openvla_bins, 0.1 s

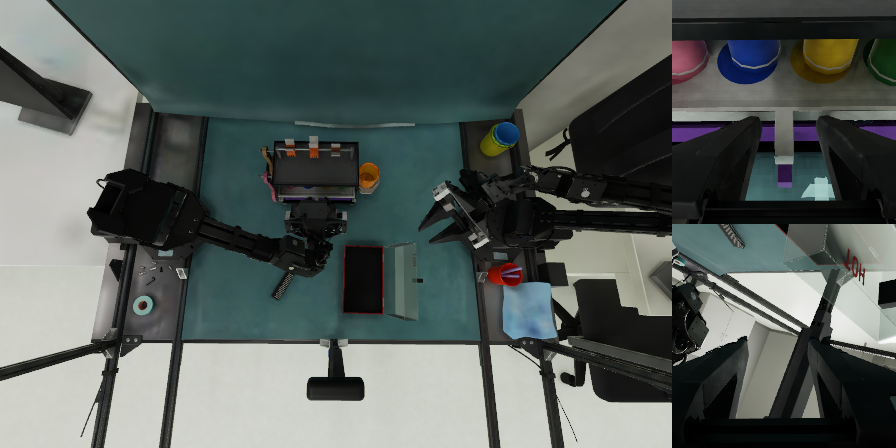R 206 22 585, -70 53 48, 68 70 22, 34. L -49 -61 708, 0 -74 68, 100 1 1, 32. Camera 783, 1 -21 -98

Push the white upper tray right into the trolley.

128 128 128 128 128 128 131 128 126 128 128 128 128 122
